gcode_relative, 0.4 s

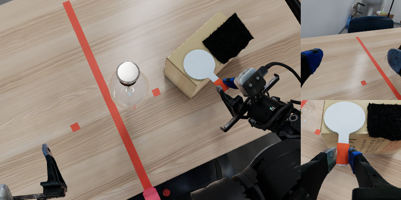R 221 -245 111, 81 29 -51, 34 -94 0, 15. L 235 178 236, 94 -32 -10, -32 -95 4, 92. Camera 56 2 895, 24 -11 -96, -41 -91 0

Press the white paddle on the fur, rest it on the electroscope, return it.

T1 G91 G1 X0.3 Y0.5 Z-3.6 A-0.2 B-0.2 C0.0 S39.8
